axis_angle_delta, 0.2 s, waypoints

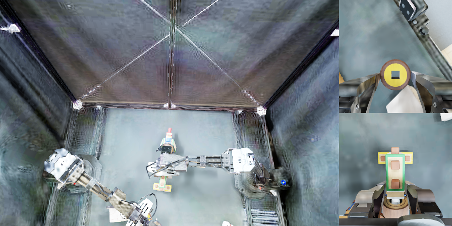R -16 23 121, -9 1 -100, 11 99 0, 31. L -210 100 73, -12 -26 -96, -82 57 -5, 51. Camera -220 6 1246, 44 0 -90, 3 -100 2

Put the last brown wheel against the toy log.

right position: 0.0 0.0 0.0; gripper: 0.0
left position: 1.2 -0.5 2.6; rotation: 0.03 -0.71 -0.70 14.8; gripper: 1.1
